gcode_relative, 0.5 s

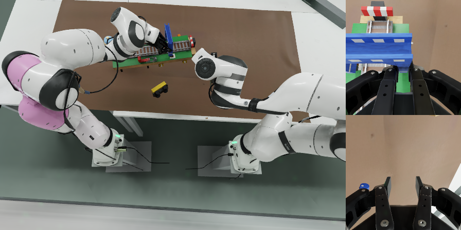R 329 -176 195, 50 -27 -82, 86 6 50, 45. L 458 63 155, 13 -62 -77, -97 -22 1, 17. Camera -195 18 1042, 30 1 -95, 5 -100 1

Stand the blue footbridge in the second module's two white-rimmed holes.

T1 G91 G1 X0.0 Y0.0 Z0.0 A0.0 B0.0 C0.0 S45.1
T2 G91 G1 X0.0 Y0.0 Z-0.2 A0.0 B0.0 C0.0 S0.2
